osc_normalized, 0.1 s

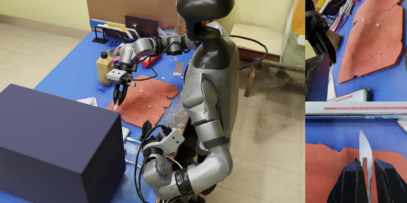R 283 59 54, -1 68 -73, 100 0 -1, 9. L 112 159 85, 36 -92 -14, -58 -11 -81, 56. Camera -111 747 783, 26 -68 -68, -93 -36 0

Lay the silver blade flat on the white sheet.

[0.097, -0.015, -0.005, 0.010, 0.000, -0.203, 0.87, 0.000, 0.000, 0.000, 0.000, 0.000, 0.000, -0.38]
